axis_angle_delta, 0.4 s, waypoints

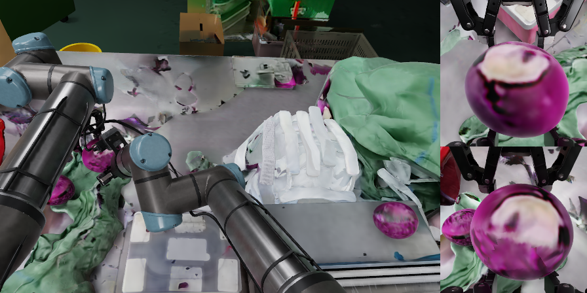R 600 308 194, 34 50 -80, 82 -57 -1, 52. L 650 392 207, -17 -25 -95, -83 56 0, 52. Camera 149 21 902, 64 1 -77, 11 -99 8

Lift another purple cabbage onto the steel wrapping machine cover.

right position: -6.0 -13.6 4.0; rotation: 0.15 -0.13 -0.98 3.2; gripper: 5.2
left position: -6.0 -14.9 3.4; rotation: -0.13 0.05 -0.99 3.3; gripper: 5.2
